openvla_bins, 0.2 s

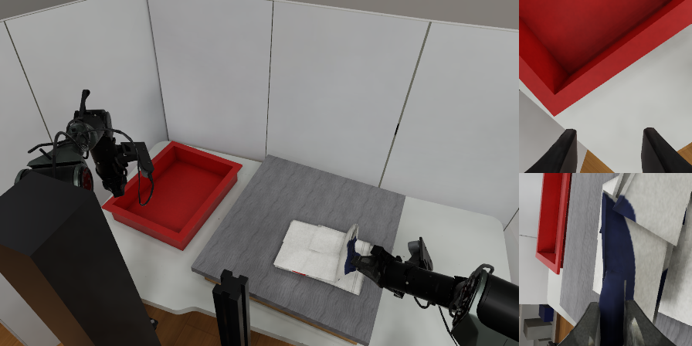R 224 202 840, -67 -10 74, 48 71 52, 12. L -367 34 973, -7 63 78, 41 73 -55, 36. Camera 899, 0 -73 -69

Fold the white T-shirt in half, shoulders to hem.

132 133 131 127 129 129 0 128 128 128 128 128 128 93
